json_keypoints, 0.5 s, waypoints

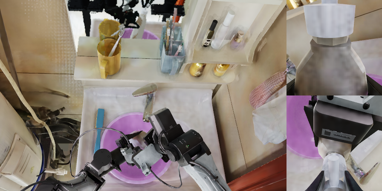R 277 -79 261, 37 22 -91, 61 68 41, 23. L 314 -58 173, 55 -84 -2, -77 -49 -41, 65. Camera -8 28 1058, 50 -9 -86, -3 -100 9
{"right": {"points": [233.1, -105.4, 369.5, 264.0, -93.9, 252.1, 290.0, -64.9, 269.6]}, "left": {"points": [247.9, 42.3, 174.8, 281.1, -79.0, 155.6, 346.0, -37.2, 190.5]}}

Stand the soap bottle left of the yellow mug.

{"right": {"points": [237.7, -102.3, 359.5, 272.2, -86.8, 244.7, 289.8, -67.2, 256.2]}, "left": {"points": [248.6, 42.6, 172.0, 290.0, -73.3, 156.9, 337.5, -43.0, 182.8]}}
